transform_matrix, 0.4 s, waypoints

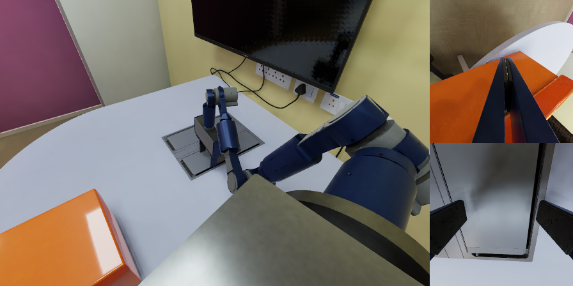R 534 -447 28, 8 -2 -100, -96 27 -9, 86. L 533 429 99, 47 -44 -76, 81 -13 57, 0. Base. Head -45 42. Camera 95 -41 671, 51 -52 -69, -72 -70 0
right matrix: -0.270 -0.959 0.083 0.534 -0.963 0.269 -0.022 -0.447 -0.001 -0.085 -0.996 0.028; gripper: 0.086
left matrix: 0.350 0.811 0.468 0.533 0.887 -0.126 -0.445 0.429 -0.302 0.571 -0.763 0.099; gripper: 0.000
base: 0.000 0.000 0.000
head: -0.783 0.734

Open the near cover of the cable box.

right matrix: -0.271 -0.959 0.083 0.534 -0.963 0.270 -0.022 -0.447 -0.002 -0.086 -0.996 0.023
left matrix: 0.349 0.811 0.469 0.533 0.887 -0.126 -0.443 0.429 -0.301 0.572 -0.764 0.099
